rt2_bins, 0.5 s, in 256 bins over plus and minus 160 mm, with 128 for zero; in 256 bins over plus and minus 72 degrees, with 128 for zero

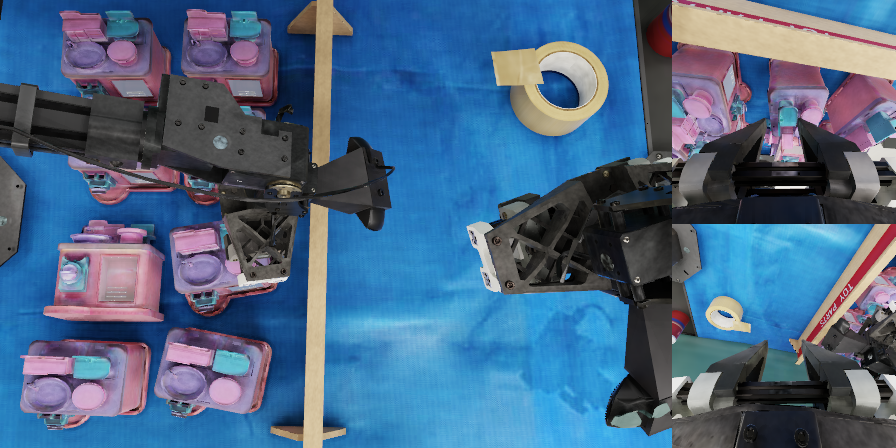R -50 -168 303, 28 9 -96, -34 94 -1, 36. L -25 88 120, -6 28 -96, -98 -18 1, 31. Camera -157 1 756, 21 -3 -98, 1 -100 3

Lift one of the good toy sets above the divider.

0 132 128 128 128 128 128 96 128 128 128 129 128 128 255
